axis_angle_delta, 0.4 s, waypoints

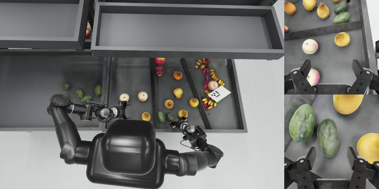R 294 -302 70, 42 29 -86, 57 -82 0, 63. L 285 55 236, 27 -53 -80, -96 -11 -26, 87. Camera 44 -46 1406, 31 2 -95, 11 -99 2

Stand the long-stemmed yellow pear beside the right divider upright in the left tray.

right position: 0.3 -6.7 4.4; rotation: 0.04 -0.05 -1.00 19.3; gripper: 8.7
left position: 0.0 0.0 0.0; gripper: 8.7
